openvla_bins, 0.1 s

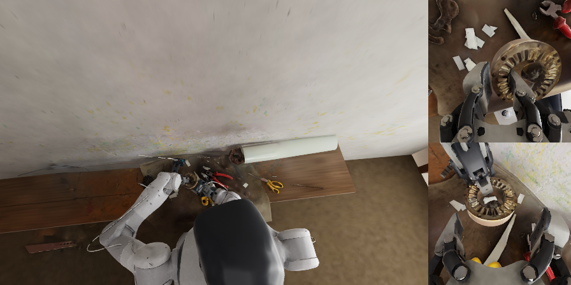R -101 229 1248, -77 -35 53, 53 -82 22, 103. L -178 221 1279, 18 14 97, 98 7 -19, 24. Camera 1395, -2 -40 -91

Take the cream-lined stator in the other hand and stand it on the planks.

137 129 134 123 135 127 150 118 127 125 128 127 126 0
